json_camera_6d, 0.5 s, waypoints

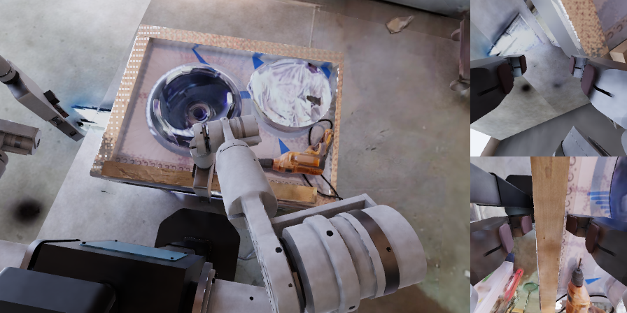R -97 95 957, -6 29 96, 15 -94 29, 64. L -611 -114 967, -1 35 94, 63 73 -27, 102. Base. Camera 1005, 0 -28 -96
{"right": {"position": [-0.097, 0.095, 0.957], "rotation": [-0.987, -0.161, -0.008, 0.151, -0.944, 0.294], "gripper": 0.064}, "left": {"position": [-0.611, -0.114, 0.967], "rotation": [0.776, -0.587, 0.231, 0.631, 0.729, -0.267], "gripper": 0.102}, "base": [0.000, 0.000, 0.000]}

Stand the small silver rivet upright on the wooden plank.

{"right": {"position": [-0.096, 0.085, 0.923], "rotation": [-0.986, -0.165, -0.003, 0.156, -0.942, 0.296], "gripper": 0.084}, "left": {"position": [-0.611, -0.114, 0.967], "rotation": [0.776, -0.587, 0.231, 0.630, 0.729, -0.267], "gripper": 0.102}, "base": [0.000, 0.000, 0.000]}
